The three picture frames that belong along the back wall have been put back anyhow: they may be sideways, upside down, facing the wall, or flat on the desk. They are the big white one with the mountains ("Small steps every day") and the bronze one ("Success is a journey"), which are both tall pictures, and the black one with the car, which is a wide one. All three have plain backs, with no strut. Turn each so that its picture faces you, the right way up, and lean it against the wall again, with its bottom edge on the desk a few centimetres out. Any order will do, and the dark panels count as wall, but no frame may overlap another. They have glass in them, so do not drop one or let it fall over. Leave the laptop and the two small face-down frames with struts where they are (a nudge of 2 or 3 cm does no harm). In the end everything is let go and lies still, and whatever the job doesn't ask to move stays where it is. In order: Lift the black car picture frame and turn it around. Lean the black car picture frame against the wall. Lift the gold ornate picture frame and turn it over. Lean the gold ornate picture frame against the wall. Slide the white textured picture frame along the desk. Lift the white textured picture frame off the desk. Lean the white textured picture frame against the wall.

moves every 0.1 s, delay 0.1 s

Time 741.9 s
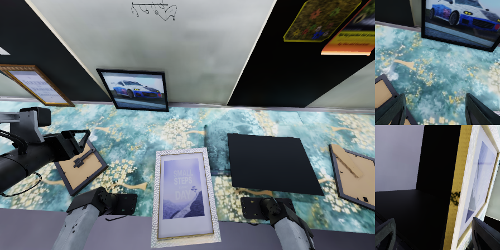C561 R501637195477562575483422560082 L411578284495563578599492513063

R501494505508496498500 L498491506504501502500
R501494505508496498500 L499492506504501502500
R501494505508496499500 L499492505504501502500
R502494505508496499500 L499492505504501502500
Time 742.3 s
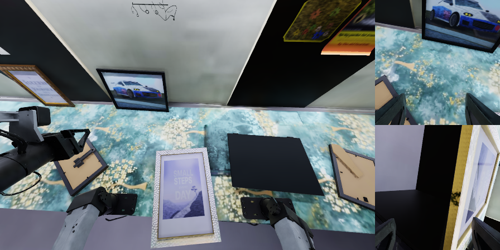C561 R501637195477562575483422560082 L411578284495562578599493513063

R502494505508496498500 L499493505503500502500
R502494505508496498500 L499493504503501502500
R502494505508496498500 L498493504503500502500
R502494505508496498500 L497493504503500502500
R502494505508496498500 L498493504503500502500
R502494505508497498500 L498493504503500502500
